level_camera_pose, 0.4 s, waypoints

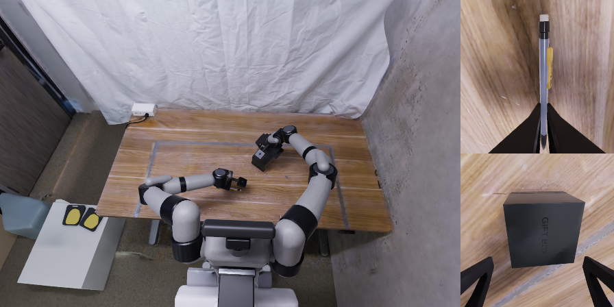R 181 1073 684, -9 99 7, -74 -11 66, 89. L -41 1165 529, 0 100 0, -23 0 -97, 6. Camera 1196, -1 85 53, 100 1 0
R545768421491599507426489566089 L490791382500600500477500403006

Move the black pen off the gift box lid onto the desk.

R543770421492599508425488565089 L490795382500600500477500403001
